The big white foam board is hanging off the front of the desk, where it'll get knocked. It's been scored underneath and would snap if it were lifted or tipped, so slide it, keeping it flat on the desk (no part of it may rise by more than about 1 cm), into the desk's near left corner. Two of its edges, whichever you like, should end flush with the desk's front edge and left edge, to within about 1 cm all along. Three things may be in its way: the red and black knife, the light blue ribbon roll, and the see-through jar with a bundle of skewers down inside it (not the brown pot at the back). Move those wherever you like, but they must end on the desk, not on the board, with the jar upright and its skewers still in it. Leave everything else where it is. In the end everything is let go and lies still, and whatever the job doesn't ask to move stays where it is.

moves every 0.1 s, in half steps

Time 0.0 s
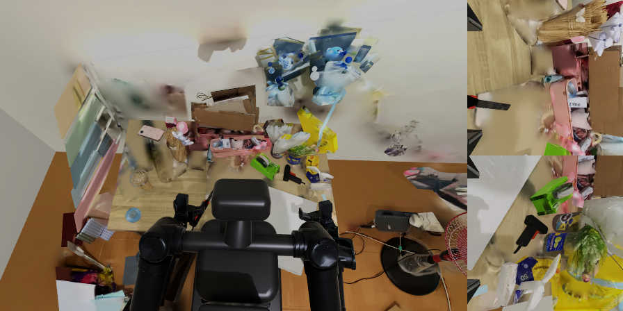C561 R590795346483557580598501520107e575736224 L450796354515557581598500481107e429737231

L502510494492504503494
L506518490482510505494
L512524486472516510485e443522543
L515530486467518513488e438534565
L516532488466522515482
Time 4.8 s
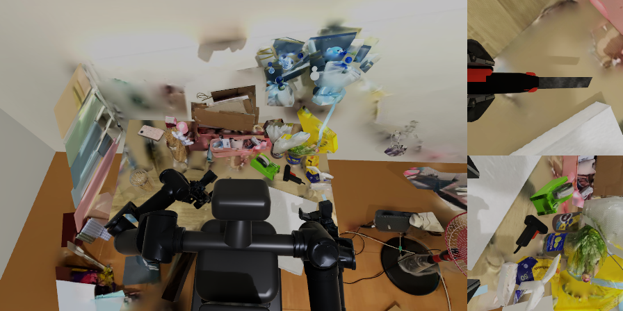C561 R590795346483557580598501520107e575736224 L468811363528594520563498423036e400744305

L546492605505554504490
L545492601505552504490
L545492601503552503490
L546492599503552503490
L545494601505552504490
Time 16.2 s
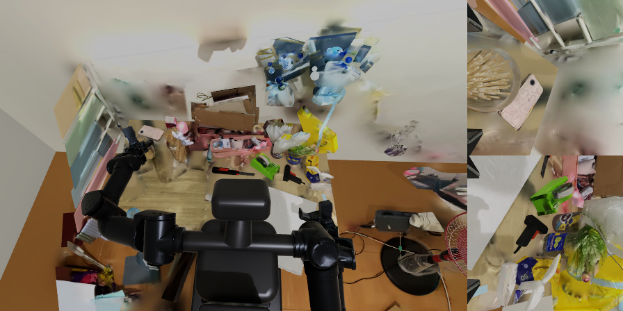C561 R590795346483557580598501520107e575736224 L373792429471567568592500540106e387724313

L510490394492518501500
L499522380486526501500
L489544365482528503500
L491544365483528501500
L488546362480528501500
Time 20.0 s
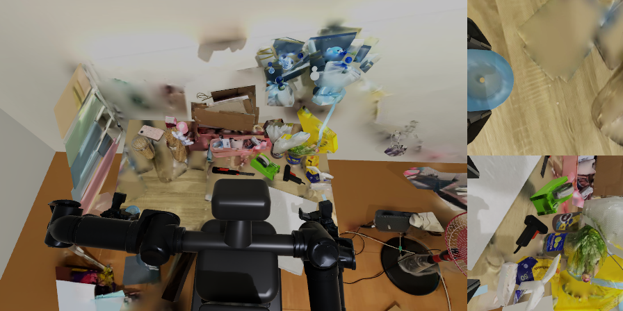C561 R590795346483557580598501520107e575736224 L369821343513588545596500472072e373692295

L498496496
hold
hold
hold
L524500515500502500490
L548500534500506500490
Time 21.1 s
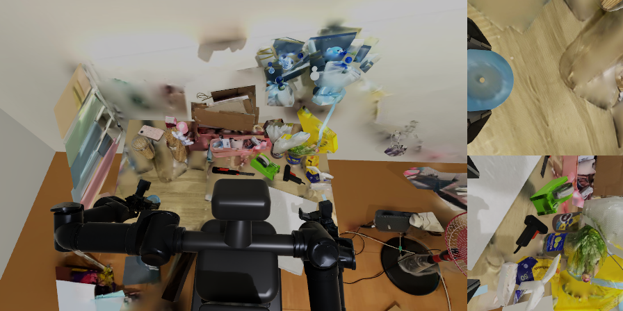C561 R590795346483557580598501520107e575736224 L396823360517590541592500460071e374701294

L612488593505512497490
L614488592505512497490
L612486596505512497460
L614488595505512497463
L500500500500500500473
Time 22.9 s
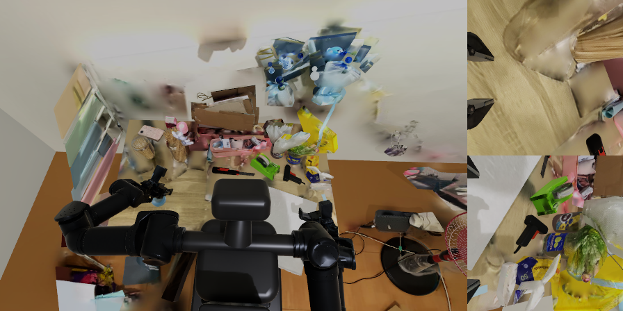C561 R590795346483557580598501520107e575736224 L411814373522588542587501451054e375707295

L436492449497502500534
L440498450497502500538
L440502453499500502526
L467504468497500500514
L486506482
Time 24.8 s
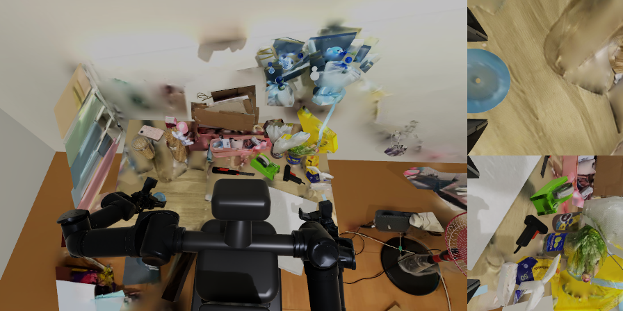C561 R590795346483557580598501520107e575736224 L399828364523588541587500451082e375711291

L499498504502500501460
L499500502500500500460
L500500500500500500460
L500500500500500500460
hold
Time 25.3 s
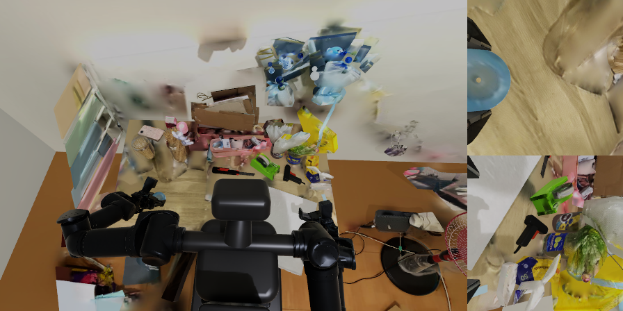C561 R590795346483557580598501520107e575736224 L399828365523588541587500451072e375710292

L499486502
L499472502
L499466502
L500468500
L501482498
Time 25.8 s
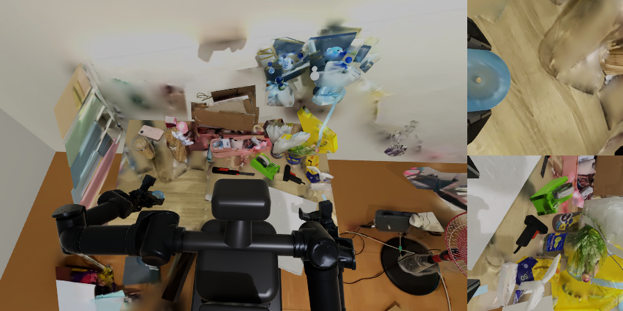C561 R590795346483557580598501520107e575736224 L398822365523588541587500451072e374704293

L502494501
hold
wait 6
L525500517
L552500535500504500490
L579494559504506498490
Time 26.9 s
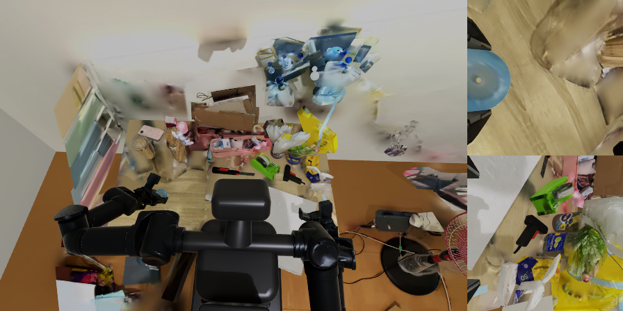C561 R590795346483557580598501520107e575736224 L405822368523589539586500449072e376709294

L587492571504506498490
L594492575503506497490
L596490576503506497490
L594490575504506498490
L593492573504506498490
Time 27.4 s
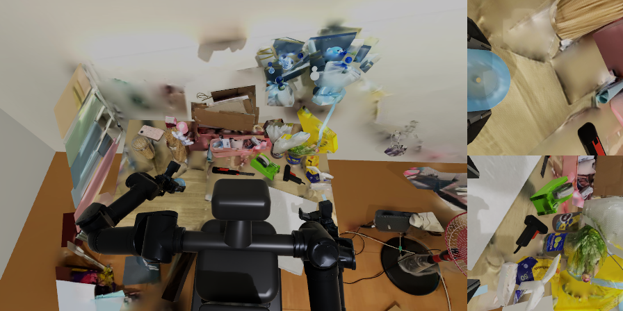C561 R590795346483557580598501520107e575736224 L427822384525589538583500445072e385728300

L591494572501506498490
L592494571501506498490e565560557
L591494572504506498490e569552558
L594494569503506497490
L575508558
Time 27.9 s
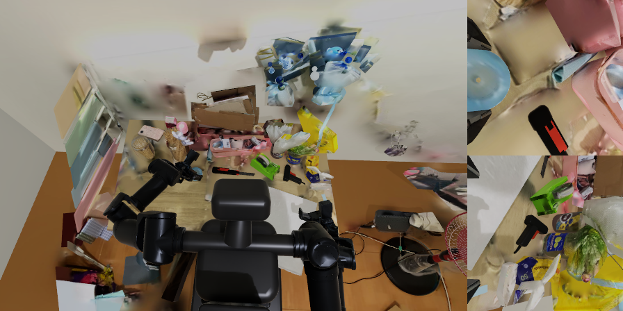C561 R590795346483557580598501520107e575736224 L449822400528588538580500440072e400740314

L564518548500504500490
L530530524
L511530509
L494522500502500501522
L501508498500500500522
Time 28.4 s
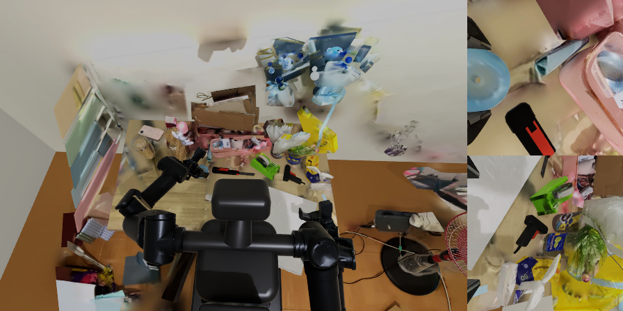C561 R590795346483557580598501520107e575736224 L455827405529588538579500439080e407743319

L500502497500500500519
L498502499500500500506
hold
hold
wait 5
R504508490494490495500 L500478500
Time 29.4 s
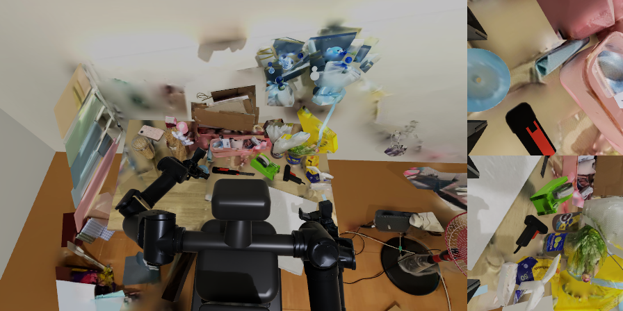C561 R589795345482558580598500522107e577735224 L455827404529588537579500439093e406743319

R507518480488480489500 L500456500
R516530466480466483500e595460504 L500430500502502501500
R519538458476458479500e610452511 L498418499502506501500
R520540453473454476500 L490428481502518501509
R517540454473456476500 L482446463499530502509
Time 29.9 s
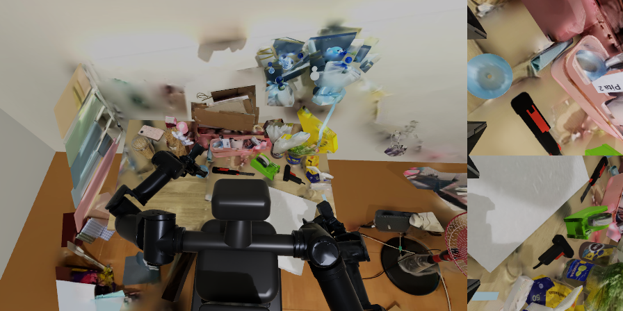C561 R593803337470574560585492552107e596727227 L454812400531589533573500432097e399737318

R520540456474456478500 L479472457497528503511
R517540454474456478500 L484482467499524504506
R517540454474456478500 L493492481500514503500
R515540452473454479500 L498494496
R517540454473456479500
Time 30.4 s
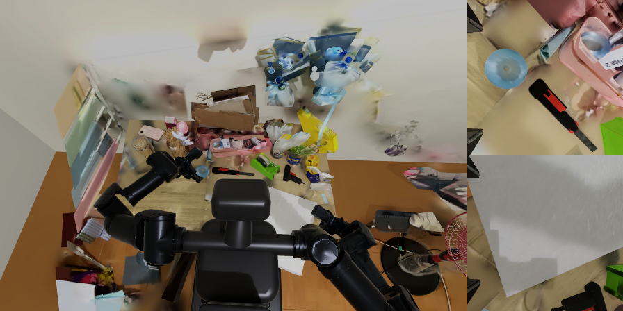C561 R597813325469591529556493582107e614718237 L451809394534590528564500423105e393731317

R518538455474456478500
R515530462478464483500
R509524471484474488500
R505514486492486493500
R500504494
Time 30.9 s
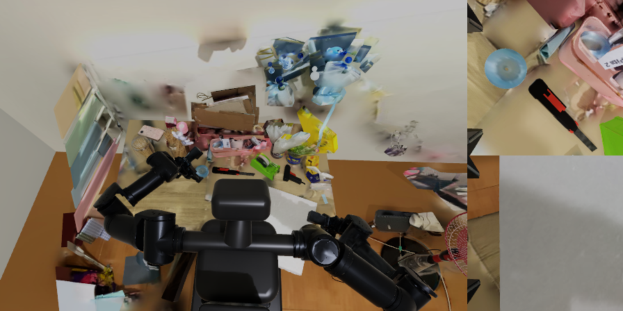C561 R600819318476597509535500594107e623714247 L451809394534590528564500423105e393731317

hold
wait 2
R500528500
R497558500
R490560505
R485550511
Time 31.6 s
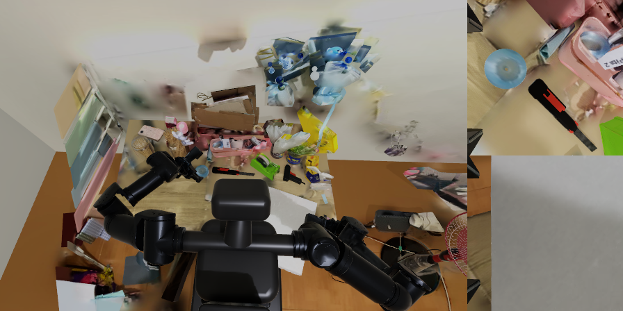C561 R599829318476597509535500594107e623718250 L451809394534590528563500423105e393731317

R469526523502498501500
R457508531502496501500
R435498547503490503500
R420496555503486503500
R410496560503484505500
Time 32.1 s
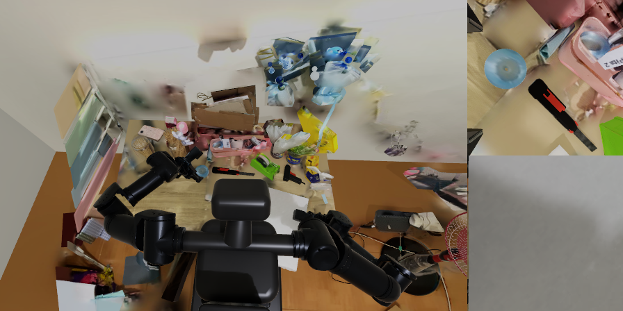C561 R586831326475597506528501596107e621727257 L451809394534590528563500423105e393731317

R410496560503486505500
R410496557503486505500
R407494554503486505500
R407496551503486505500
R407496548503486505500
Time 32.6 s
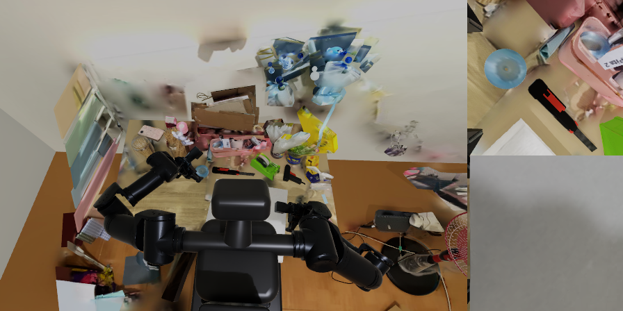C561 R564831337471596503515501599107e614740268 L451809394534590528563500423105e393731317

R405498544503486505500
R403496540503486505500
R402496533503488505500
R401498528502490504500
R399498518500494506500
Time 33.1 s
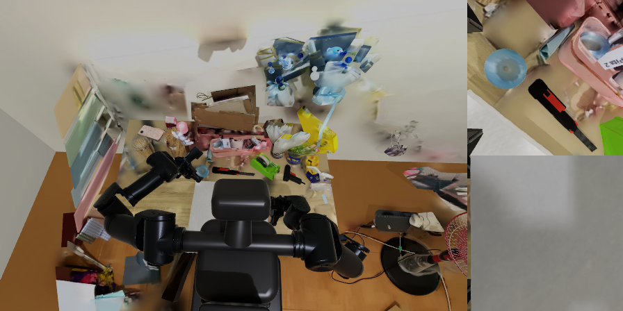C561 R541831344468595501505500600107e602751277 L451809394534590528563500423105e393731317

R397496514500496506500
R398498506500498506500
R397498502500498506500
R398498501500500506500
R397496502500500506500
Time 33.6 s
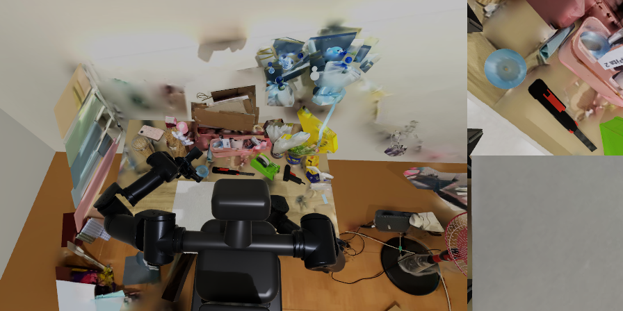C561 R517831345465594501505500600107e587759283 L451809394534590528563500423105e393731317

R397498502500500506500
R397498502
R411498501502498504500
R421496502
R442498502500500503500
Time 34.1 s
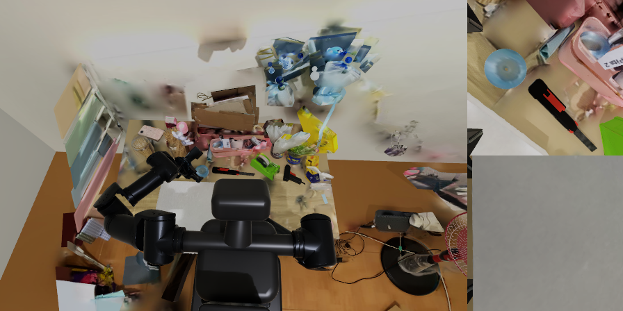C561 R496831345462593502504500600107e572763287 L451809394534590528563500423105e393731317

R453496502
R477500501e493500517
R490500502e504498514
R500498506
hold
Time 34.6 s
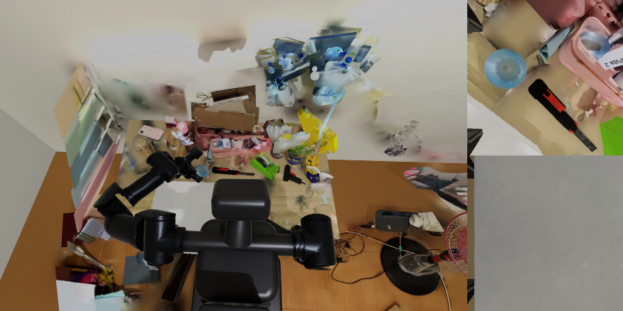C561 R491831345461592501504500600107e570763289 L451809394534590528563500423105e393731316

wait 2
R527494500 L515502483500506500500
R552490498 L529504467500512500500
R588480497500510503500 L553510440499520502500
R606470495502518507500 L565512424499526502500
R619466495502526507500 L575514414497530500500
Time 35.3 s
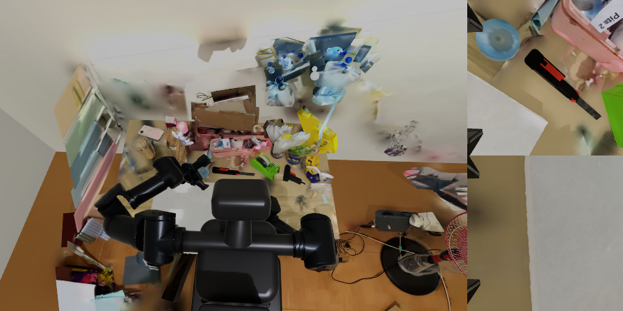C561 R509825345458591506512499599107e583760282 L462810383537590524551502414105e393732315

R621464492502530507500 L574514413497532500500
R620462491503534508500 L576514410497532500500
R618464490503534508500 L577512413498532499500
R620464488502532507500 L578510411498532499500
R624462489502532507500 L577510413497530500500
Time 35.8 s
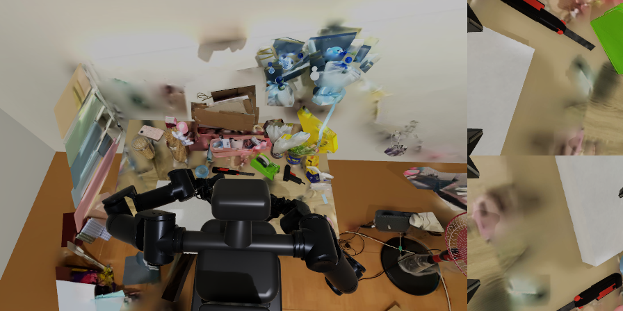C561 R537815345455587521540498592107e597751262 L480813362541590512526501403105e396735316

R623462491502532507500 L577510413497530500500
R623464491502534507500 L578510414498532499500
R620464491502534507500 L574516416498532499500e537532509
R618464490502532507500 L569520419497528500500e542532507
R596472491502526504500 L552522431497522500500
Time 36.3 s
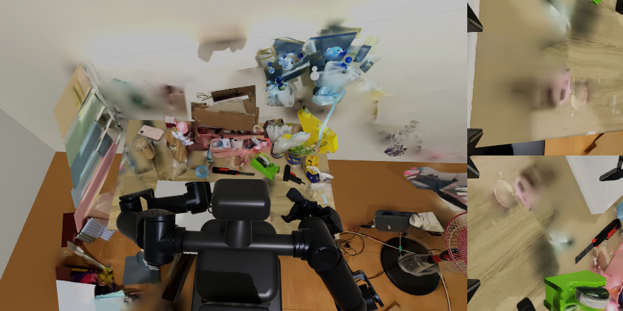C561 R566805344456582536563500578107e599742245 L498817343542591501500501400105e404741318

R573480492502520501500 L539518449497516500500
R534490495500510503500e500488484 L520510477500508500500
R513496498e507492495 L508504491
L500500500
hold
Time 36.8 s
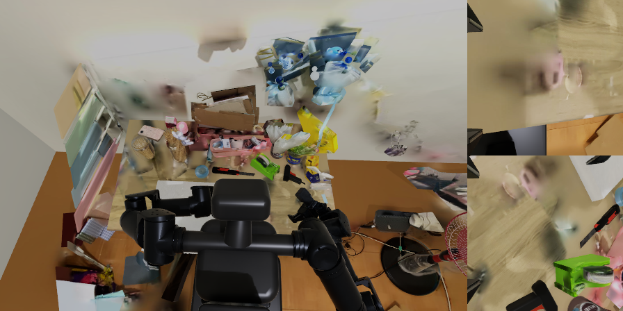C561 R572802344457582539568500574107e598740241 L501818338543590498495501400105e406743319

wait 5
L500526500
L498552499
L486548495
L478530494
L455514500
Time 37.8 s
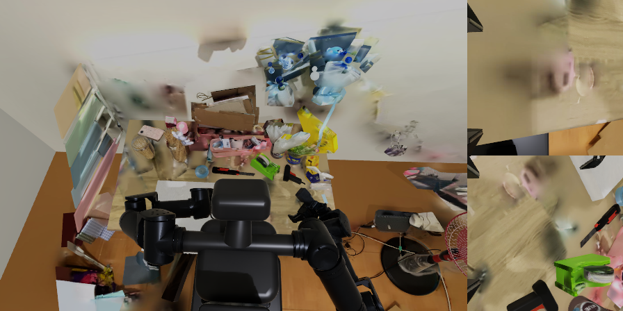C561 R572802344458582539568500574107e598740241 L499826339543590499495501400105e405742317

L436506500
L415504503
L409502503
L402504502499498502500
L406504500
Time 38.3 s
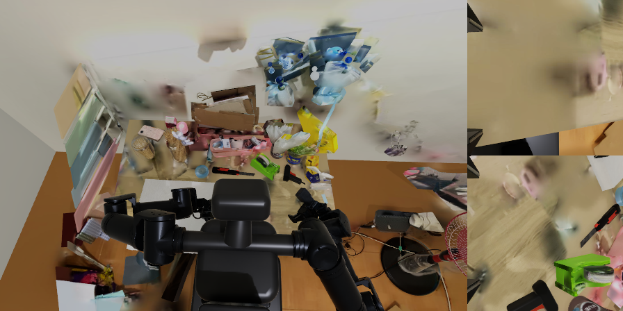C561 R572802344458582539568500574107e598740241 L478826340544590499495501400106e391732312

L404504500
L402504502
L401504503e462454461
L401504503499496504500e466456462
L412504500
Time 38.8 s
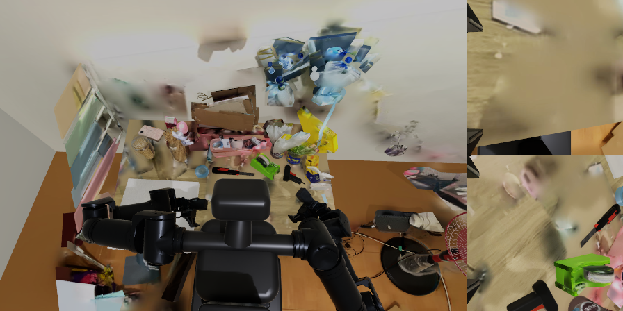C561 R572802344458582539568500574107e598740241 L455826341543590499496501400106e381720304

L423504499
L445502499
L455504500
L480502498
L490502499
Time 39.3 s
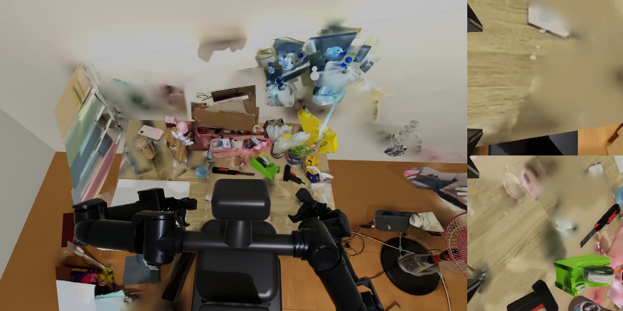C561 R572802344458582539568500574107e598740241 L445826341542591499497501400106e378714301

hold
hold
L503474497
L505446497
L489444488500488500500
L470458476499474502500
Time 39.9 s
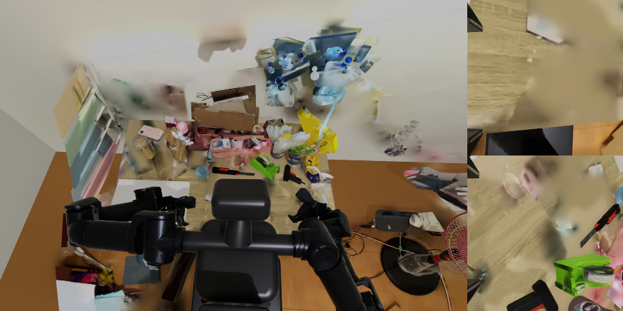C561 R572802344458582539568500574107e598740241 L443818340542591502504500400106e376707299

L446482452496462505500
L435498440496452505500
L426506430493450505500
L425506428492450506500
L425506431492448506500
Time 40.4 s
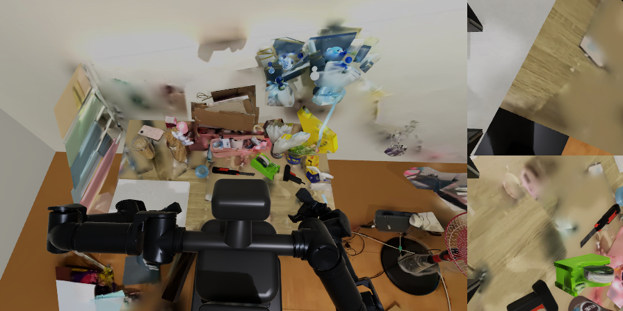C561 R572802344458582539568500574107e598740241 L427817327535592516547498412106e372692292

L426506430493448505500
L423508430492448506500
L423508427492450506500
L426506430493450505500
L422506426492448506500
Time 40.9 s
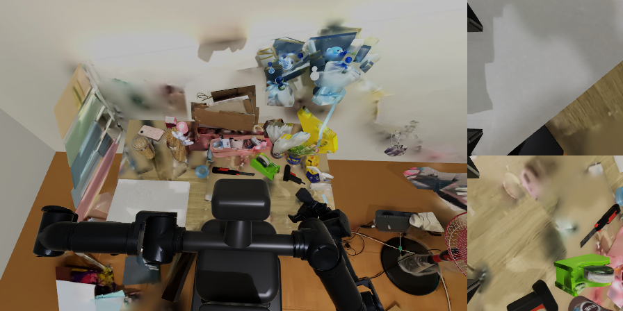C561 R572802344458582539568500574107e598740241 L408817312521594526582497444106e372684288

L422506428492448506500
L425506428492448506500
L426506430492450506500e500498506
L426506430493450505500e500504506
L442506439493462505500
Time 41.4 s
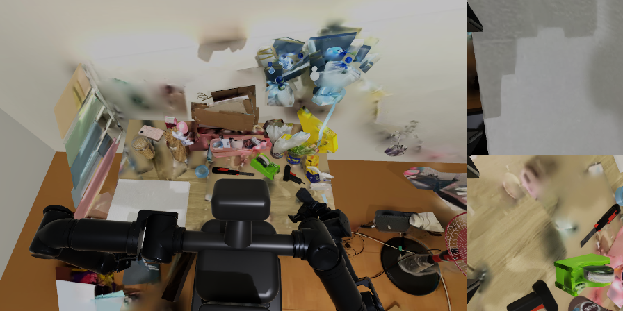C561 R572802344458582539568500574107e598740241 L389818297504596528599500487106e372683287

L459504450495472503500
L481502476497486500500
L495502488
hold
hold
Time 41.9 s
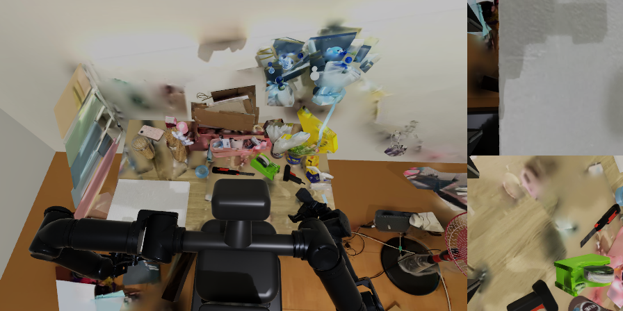C561 R572802344458582539568500574107e598740241 L386819292501597526600500496106e372684287

hold
L501526498
L502552501
L502558507
L501554511
L500532524
